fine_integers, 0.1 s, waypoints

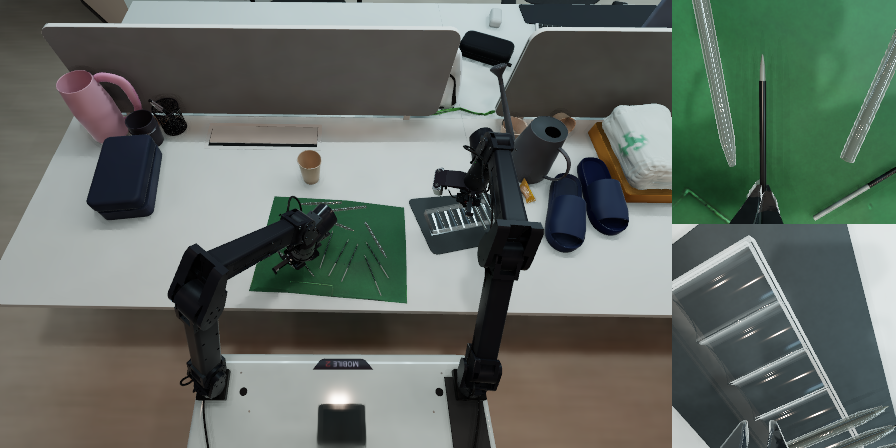R 457 -341 94, 2 4 -100, 96 -27 1, 13. L 307 107 48, 17 13 -98, 61 -79 1, 2. Camera -102 11 958, 49 0 -87, 0 -100 0
45673,-34120,9355,-24909,-18858,-570,1326,30741,10685,4764,-28975,-9858,-3183,201

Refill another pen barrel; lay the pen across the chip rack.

44673,-30120,10355,-18695,-25250,-591,1670,27241,8685,8764,-31343,-5408,-3403,0
